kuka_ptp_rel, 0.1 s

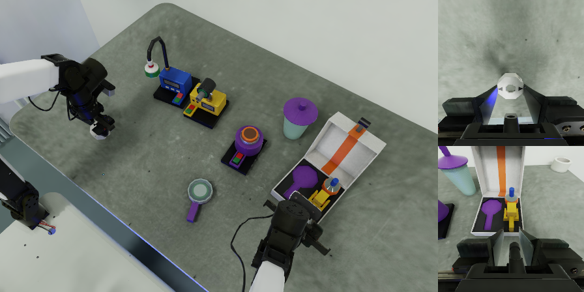R joints 11 86 39 8 14 12, 398 -272 70, 76 -11 -64, -14 -99 0, 30. L joints 7 93 62 -57 0 10, 279 339 47, 0 1 -100, -3 -100 -1, 52. Camera 80 -241 821, 40 29 -87, 59 -81 0

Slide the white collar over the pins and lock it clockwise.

R: GRIP(30.5)
L: PTP_REL {A1 -3.72, A2 -3.72, A3 -3.03, A4 6.17, A5 -0.56, A6 -3.97}
L: GRIP(41.3)
